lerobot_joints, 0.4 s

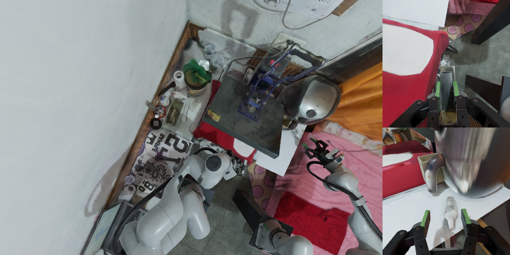R joints 105 -78 -111 -121 7 162 -101, 656 -238 82, 44 82 -36, 88 -48 -2, 62. L joints -42 -49 45 -167 12 136 66, 328 209 198, 8 -41 -91, -98 -20 0, 24. Camera 377 489 1319, 3 2 -100, 41 -91 0
{"right_j1.pos": 104.7, "right_j2.pos": -78.1, "right_j3.pos": -111.1, "right_j4.pos": -120.7, "right_j5.pos": 6.6, "right_j6.pos": 162.2, "right_j7.pos": -100.9, "right_grip.pos": 68, "left_j1.pos": -41.6, "left_j2.pos": -49.3, "left_j3.pos": 44.9, "left_j4.pos": -167.5, "left_j5.pos": 12.4, "left_j6.pos": 135.7, "left_j7.pos": 65.6, "left_grip.pos": 27}

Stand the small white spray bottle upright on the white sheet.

{"right_j1.pos": 108.5, "right_j2.pos": -83.0, "right_j3.pos": -113.3, "right_j4.pos": -115.7, "right_j5.pos": 5.3, "right_j6.pos": 162.3, "right_j7.pos": -103.9, "right_grip.pos": 68, "left_j1.pos": -41.6, "left_j2.pos": -49.3, "left_j3.pos": 44.8, "left_j4.pos": -167.5, "left_j5.pos": 12.4, "left_j6.pos": 135.7, "left_j7.pos": 65.6, "left_grip.pos": 0}
